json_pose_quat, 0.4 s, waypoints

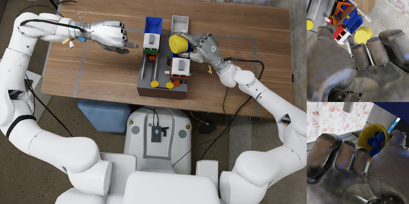R 499 -29 342, 41 88 -26, -43 -6 -90, 68, tips -71 -123 238, -69 -207 238, -29 -143 139, -8 -144 134, 11 -149 126. L 455 158 356, 32 -45 -83, 18 -84 52, 36, tips -66 144 221, -65 190 222, -33 153 124, -12 156 120, 8 161 112. Camera 107 43 1037, 20 2 -98, 8 -100 0
{"right": {"position": [0.499, -0.029, 0.342], "rotation": [0.609, -0.729, 0.313, -0.018], "gripper": 0.068, "thumb": [-0.071, -0.123, 0.238], "index": [-0.069, -0.207, 0.238], "middle": [-0.029, -0.143, 0.139], "ring": [-0.008, -0.144, 0.134], "little": [0.011, -0.149, 0.126]}, "left": {"position": [0.455, 0.158, 0.356], "rotation": [0.254, 0.949, 0.129, 0.135], "gripper": 0.036, "thumb": [-0.066, 0.144, 0.221], "index": [-0.065, 0.190, 0.222], "middle": [-0.033, 0.153, 0.124], "ring": [-0.012, 0.156, 0.120], "little": [0.008, 0.161, 0.112]}}

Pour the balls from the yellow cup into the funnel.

{"right": {"position": [0.500, -0.030, 0.345], "rotation": [0.628, -0.707, 0.325, 0.009], "gripper": 0.024, "thumb": [-0.071, -0.122, 0.238], "index": [-0.069, -0.208, 0.238]}, "left": {"position": [0.454, 0.158, 0.356], "rotation": [0.251, 0.950, 0.127, 0.139], "gripper": 0.038, "thumb": [-0.066, 0.145, 0.221], "index": [-0.065, 0.189, 0.222]}}
